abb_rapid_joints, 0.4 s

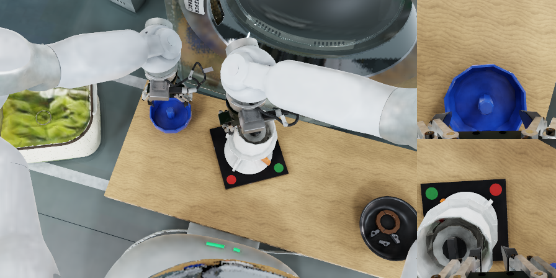R joints 40 84 -93 83 -17 39 -48, 449 45 320, 0 1 -100, -47 88 1, 23. L joints -25 -54 95 -72 20 -30 46, 516 242 209, 0 0 -100, -24 97 0, 82. Camera 105 22 1264, 31 8 -95, 26 -97 0
T_ROB_R: MoveAbsJ [40.1,83.7,-93.5,82.5,-16.7,38.6,-47.8], vmax, fine, tool0;
T_ROB_R: g_MoveTo 23.2;
T_ROB_L: MoveAbsJ [-25.2,-53.8,94.6,-72.4,19.9,-30.2,45.8], vmax, fine, tool0;
T_ROB_L: g_MoveTo 82.0;

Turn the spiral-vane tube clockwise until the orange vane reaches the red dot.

T_ROB_R: MoveAbsJ [40.1,83.9,-93.4,82.3,-16.4,38.8,-48.4], vmax, fine, tool0;
T_ROB_R: g_MoveTo 0.0;
T_ROB_L: g_MoveTo 83.1;
